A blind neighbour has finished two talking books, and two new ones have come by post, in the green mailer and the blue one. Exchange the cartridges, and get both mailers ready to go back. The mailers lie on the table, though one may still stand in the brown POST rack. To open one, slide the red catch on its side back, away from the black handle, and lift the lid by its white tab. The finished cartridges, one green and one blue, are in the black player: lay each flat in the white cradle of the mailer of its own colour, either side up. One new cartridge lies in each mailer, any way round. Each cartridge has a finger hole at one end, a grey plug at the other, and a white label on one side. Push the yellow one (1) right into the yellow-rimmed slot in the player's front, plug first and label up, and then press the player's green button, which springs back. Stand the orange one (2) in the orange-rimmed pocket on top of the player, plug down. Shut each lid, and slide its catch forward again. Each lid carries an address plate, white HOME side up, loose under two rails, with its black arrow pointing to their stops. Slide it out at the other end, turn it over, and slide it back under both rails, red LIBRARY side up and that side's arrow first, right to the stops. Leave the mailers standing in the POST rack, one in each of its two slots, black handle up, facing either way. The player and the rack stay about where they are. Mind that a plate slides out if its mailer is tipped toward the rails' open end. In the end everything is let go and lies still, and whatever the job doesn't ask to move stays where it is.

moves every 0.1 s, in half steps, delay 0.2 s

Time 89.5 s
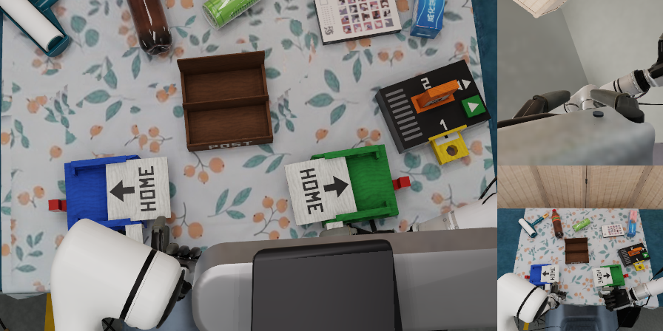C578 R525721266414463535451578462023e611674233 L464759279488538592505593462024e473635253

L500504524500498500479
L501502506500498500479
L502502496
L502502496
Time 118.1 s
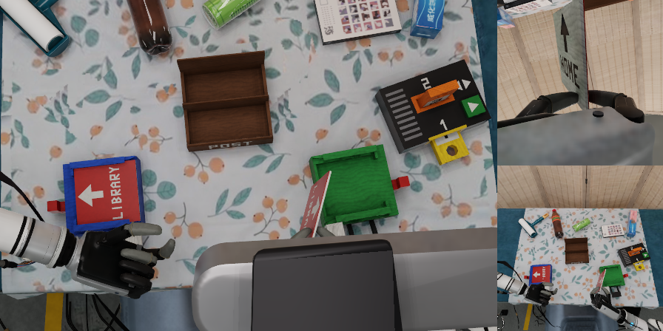C578 R524717271490510599403476493004e608687221 L470724269587468537547576455023e398678229

R510490499500500516500 L549506511
R510490499500500516500 L549506511
R512488501500502522500 L561510516
R514486501500502526500 L573508517
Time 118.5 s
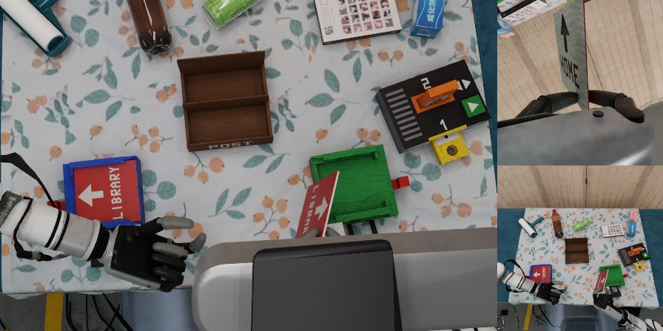C578 R527715271489509599409460493004e604693220 L483726272587468538547576455023e403682232

R512490501500502518500 L549506511
R512490501500502516500 L549506511
R514488501498502522500 L559510516
R514486501500502524500 L569508517
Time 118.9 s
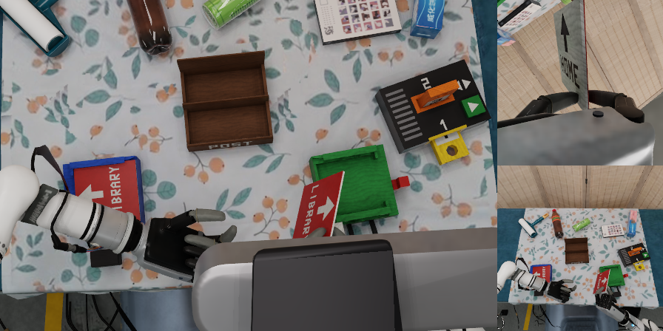C578 R529713271488508599415447494004e600698219 L495728274587468537547576455023e408684236

R512490501500502516500 L549506513
R510492501499502512500 L539506510
R508492501499502512500 L537506510
R508494501501502512500 L535504507
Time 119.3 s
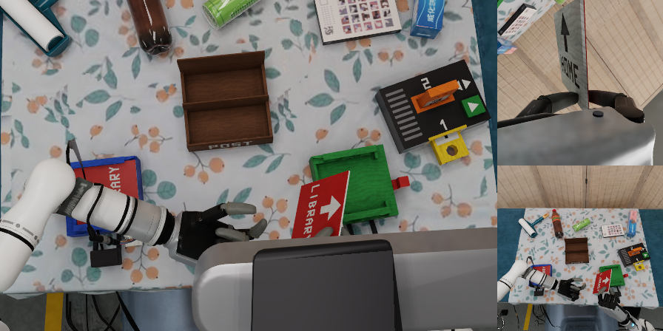C578 R530710271487508599423436495004e596701218 L506729277587467537548576455023e414686240

R508496501501502510500 L527504509
R506496503499502506500 L521504508
R506496503499502506500 L520502506
R506496501e495506485 L516502504
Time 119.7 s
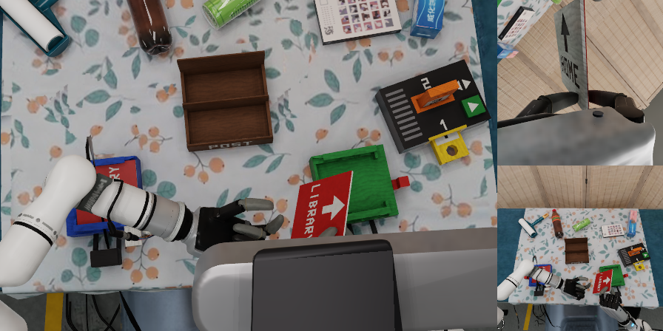C578 R531710271488507599427432496004e594703217 L511730278587467537548575455023e418687242

R506496501500500504500e496506484 L514504503
R504498500500502504500 L514504505
R504498500502502504500 L514502505
L512500503
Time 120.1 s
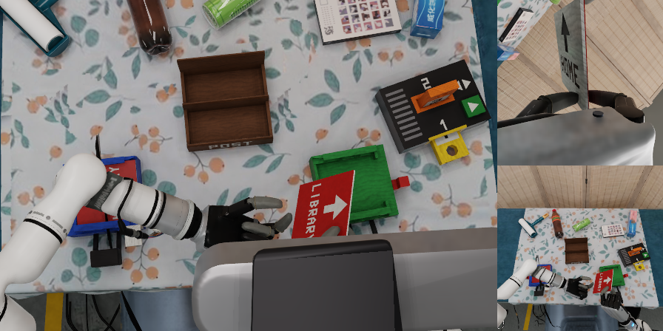C578 R532709271488507599430429496004e593704215 L515731279587467537548575455023e421688243

L506500503
hold
hold
hold
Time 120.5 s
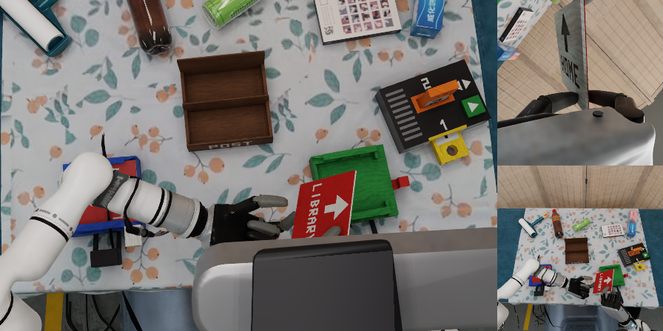C578 R532709271488507599430428496004e592705215 L516731280587467537548576455023e422688243

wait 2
L514492505502500496500
L527482513503498494500
L533478515503498494500
L533478517505498494500
L519486512502498496479
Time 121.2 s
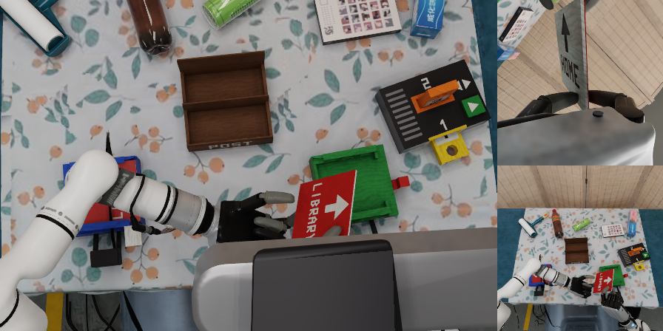C578 R533709271488506599430428496004e592705215 L520729281586465537550575456023e424688244

L508494505500498498479
hold
hold
hold
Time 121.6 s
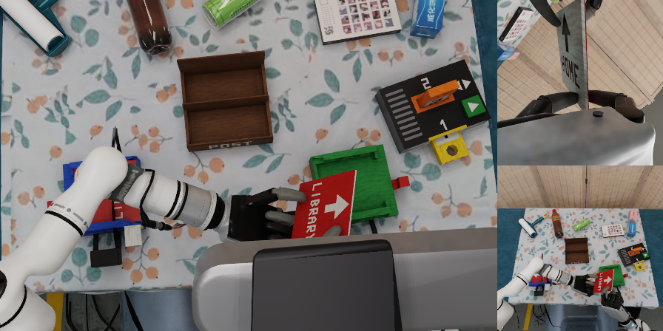C578 R533709271488506599430428496004e592705215 L523727283585462537552575458003e426688245

R500500500500500500527
R500500500500500500527
R500500500500500500514
R500500500500500500505
hold
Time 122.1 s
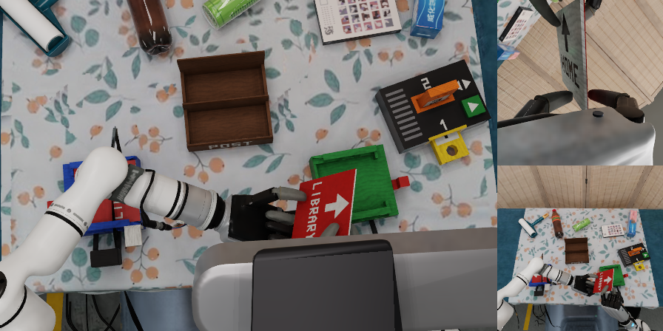C578 R533709271488506599430428496019e592705215 L523727283585462537552575458003e426688245

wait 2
R498496482
R497492466
R498492458
R498492458
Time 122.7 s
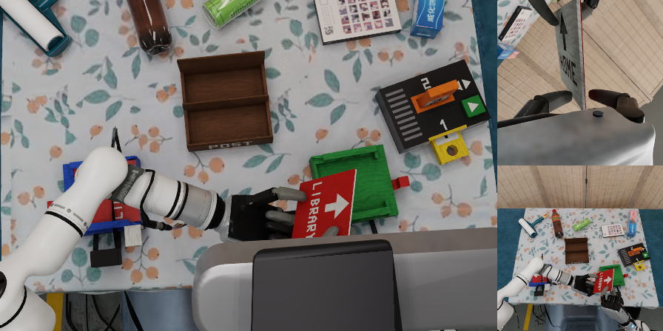C578 R532708268488506599431428496020e593704214 L523727283585462537552575458003e426688245

R511514487484506502540e510496459 L494510503503498510500
R525534516469510507540e508496457 L489518509506496519500
R533540531465516507531 L485522513510496523500
R533540529467516507517 L485524513508496523500
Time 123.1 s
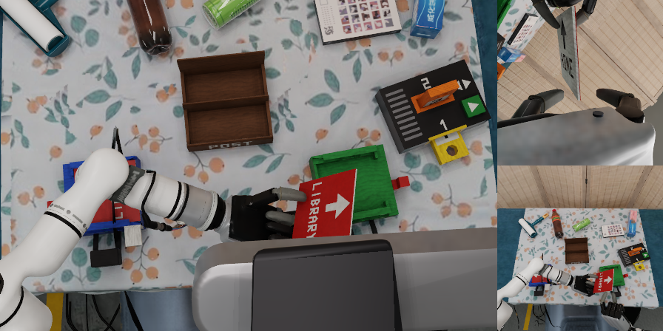C578 R534710264490516598433426505054e596703207 L522728284586467538548578459003e424687245

R532542527465514507509 L485522511508496523500
R531542529465514507505 L485522511510496523500
R531542529465514509500 L487520511510498523500
R530542527465514509500 L487522511510498523500
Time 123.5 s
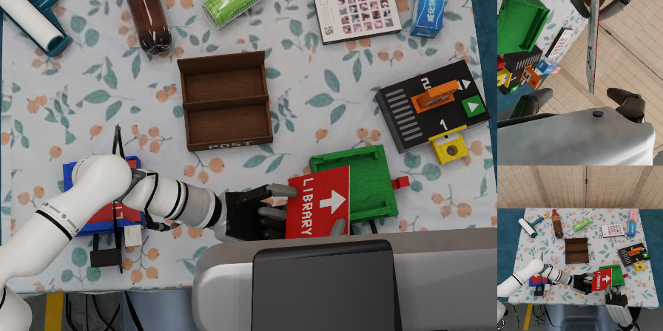C578 R539717270498536593438426527067e598701202 L520732286589479541537585464003e421683246

R530542527465514507500 L487520511510496523500
R532542527465514507500 L487522511510496523500
R532542527465514509500 L487520511510498523500
R532542527465514509500 L487520511510498523500
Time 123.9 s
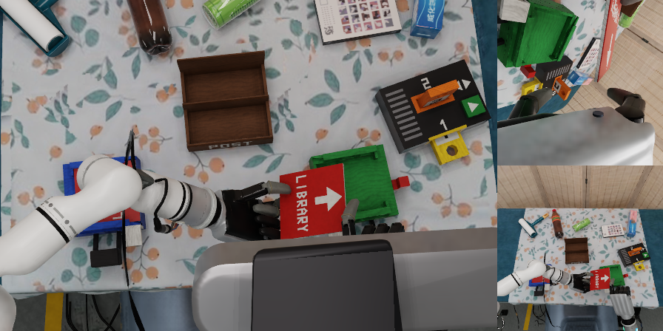C578 R545725276503558581446432550067e601699198 L517737288590491543524592469003e419677249

R532542527465514507500 L487520511510498523500
R532540527465514507500 L487520511510498523500
R532540527465514509500 L487520513510498523500
R532540527465514509500 L489520511510498523500
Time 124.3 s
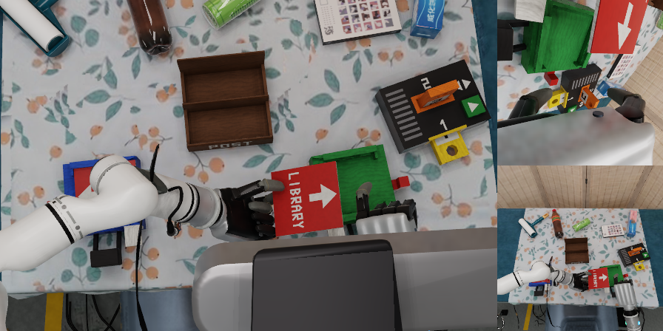C578 R551733281507576564456445571067e604695197 L514742290588504546509596474003e421671252

R530540527465512509500e509486489 L489520511510498523500e528462521
R528540527465512509500e507490493 L489520511508498523500
R532540527465514509500 L487520513508498523500
R528538527465514511500 L487520513510498523500
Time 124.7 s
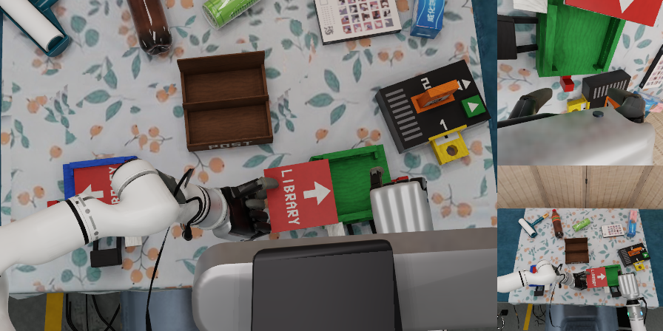C578 R558741287507590542466462586067e606692196 L512746292585516550494598479003e425664256

R512520517481506508500 L491512507507500515500
R509518515483506508500 L493514505505502513500
R517526516480508504500 L491520507505498515500
R516520518481508506500 L491520507505500513500
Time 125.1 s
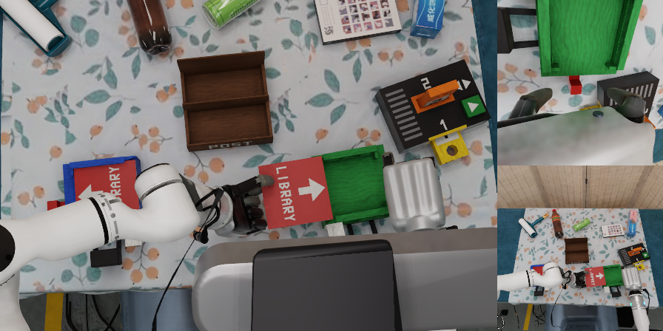C578 R563748292505597523475478594067e608691199 L510750294581524553483597483003e431661259

R507510511487502505500 L496512504503502506500
R505508509490502503500 L496512504
R507512509490504503500e502496516 L500512502
R507510509490504503500 L500512502502500502500
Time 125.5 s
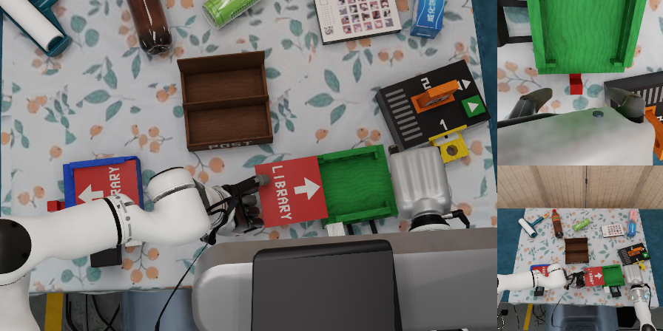C578 R565752295503599512480489597067e609690204 L509753294579528554476596485003e435660259

R507510507492504503500 L498512504
R507510507492504503500 L500512504
R509510507492504501500 L500510504
R511510509492502501500 L500510502
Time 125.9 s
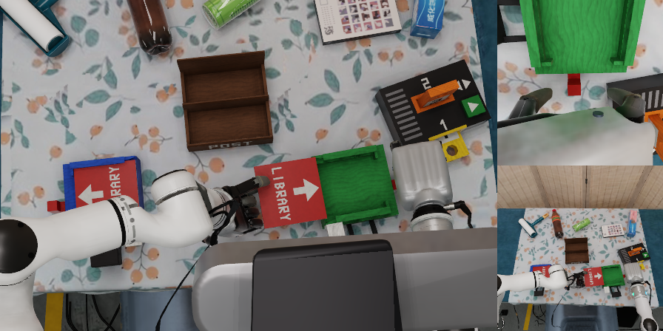C578 R566754296500600505483495598067e610689208 L509755294579529554476596485003e436662259

R507506507494502501500 L498508502
R504502502 L498504502
hold
hold
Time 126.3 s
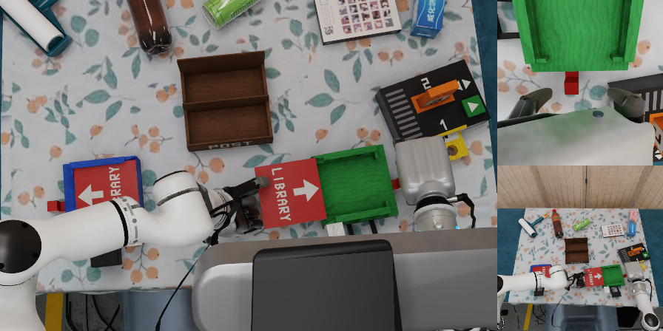C578 R568756297499600500484500599067e610688211 L509757294579529554476596485003e436663259

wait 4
R498518500 L502504496500498502500
R494534499500498500500 L503508490500496504500
R490546495 L505510490
R490546495500496500500 L505512492
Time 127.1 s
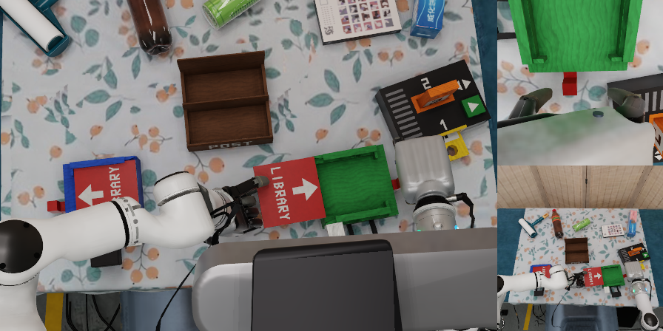C578 R568757298499600500484499599067e610689211 L509758294578529555475596485003e437663259

R492530495 L512506501
R498512496 L522502504
L528500503
L530498503
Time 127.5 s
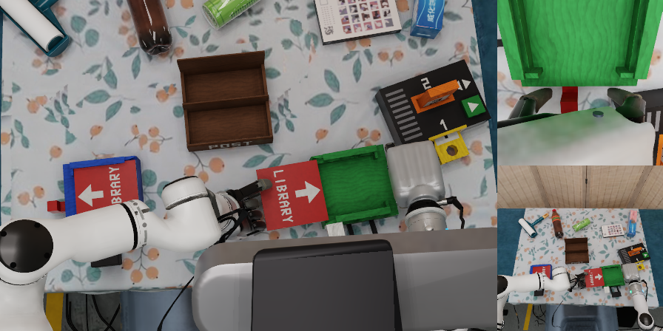C578 R566764297499600501483499598068e607692210 L511760294578530556474595485003e440664259

L530498503500500498500
L528498503
L524500502
L516498502
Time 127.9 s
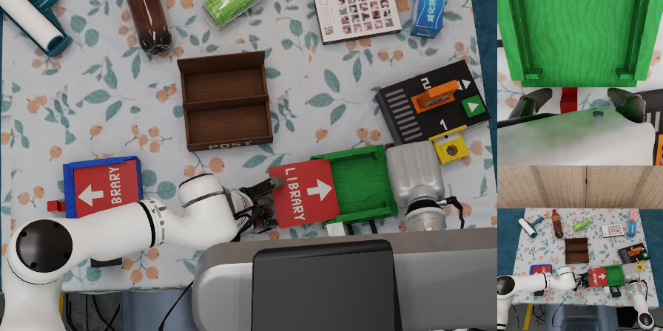C578 R566764297499600501483499598068e607692210 L516760295578530556474595485003e444665260

L512498501500500498500
L514498501
L518498502
L520498502
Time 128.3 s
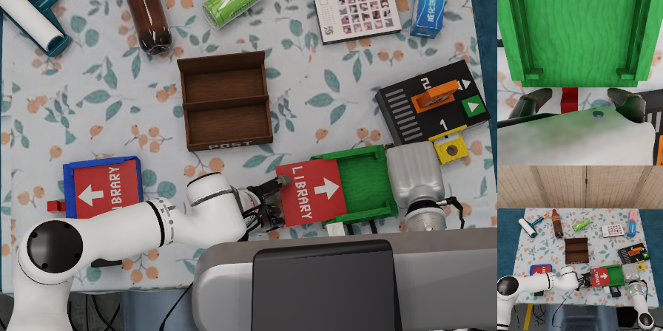C578 R566764297499600500483499598068e607692210 L518760295578529556475596485003e446666260

L518498500
L510498499
L504498498
hold
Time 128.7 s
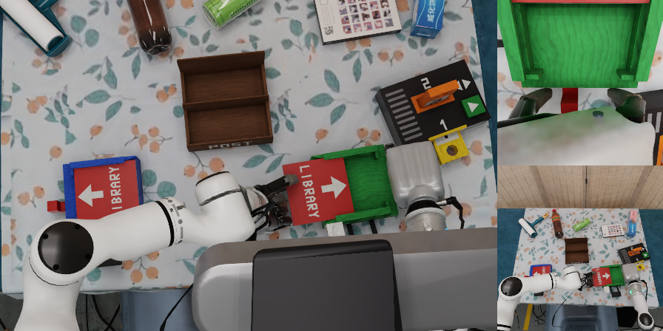C578 R566764297499600500483499598068e607692209 L521760296578528556475596486003e449666259

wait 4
L502500500500500498525
L502500500500500498525
L502500500500500498514
L500500500500500500505
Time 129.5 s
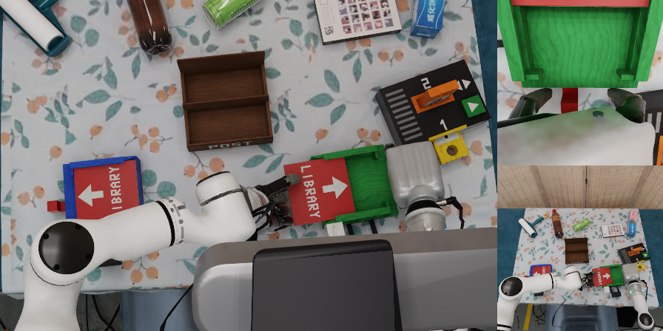C578 R566764297499600500483499598068e607692209 L522760296578528556476596485012e449666259

hold
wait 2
L474500496
L451500489
L458500494
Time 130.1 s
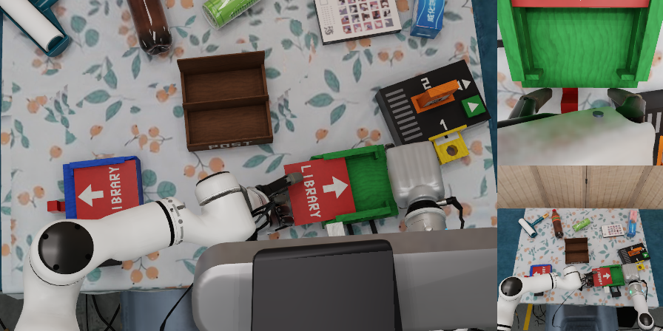C578 R566764297499600500483499598068e607692209 L521759295578528555476596485018e448666259

L484498495
L500488478500500496500
L498480462501498494500
L518486478
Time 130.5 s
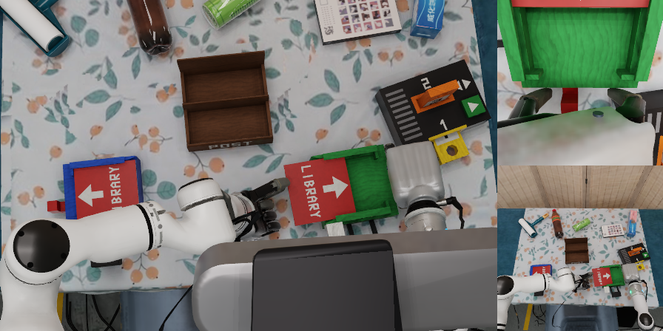C578 R566764297499600500483499598068e607692209 L516759293578528556477596485018e443665260

L538496500
L547498511
L548498507
R502482500 L540498506
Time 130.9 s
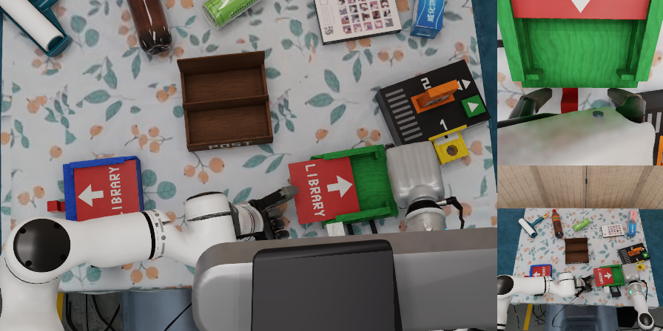C578 R566764297499600500483499598068e607692210 L521757290579526556479597485018e444664260

R504468500 L530500505
R506464505 L522500504e518514496
R504478504 L514500501
R502480504 L508500501
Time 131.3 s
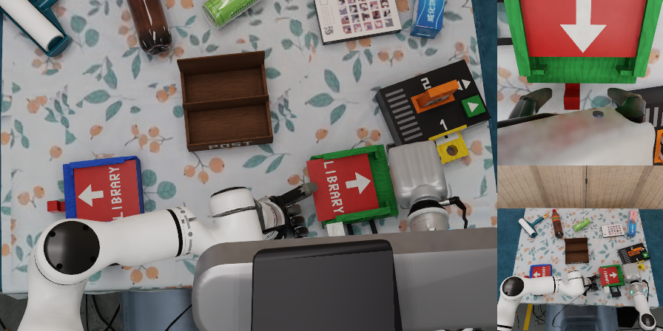C578 R567761297499600500482500598068e608690210 L528756291579526556479597485018e451665260

R502480502 L506500503
R504478504 L508500503
R504482504 L506500501
R502482504 L506500501
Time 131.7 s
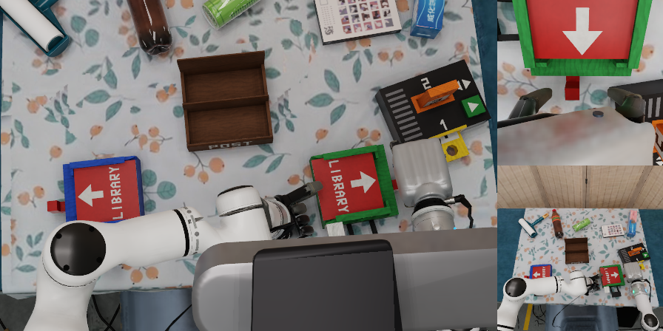C578 R567757297499600500483500598068e610688210 L530756291579526556479597485018e453667259

R502482502 L506500501
R502482502 L506500501
R502488504 L504500500
R500492504
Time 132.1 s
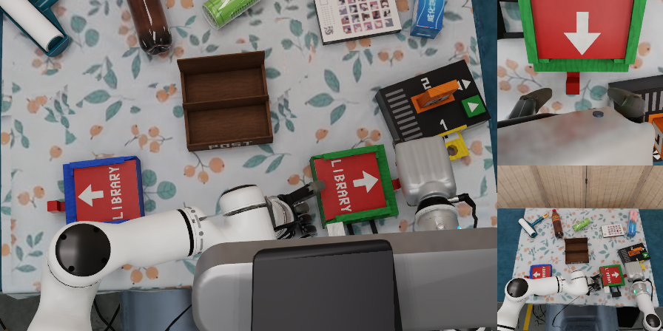C578 R568754297499600500483500598068e611686211 L531756292578526556479597485018e454667259

R500496502
R500496502
R500496502
R500496502
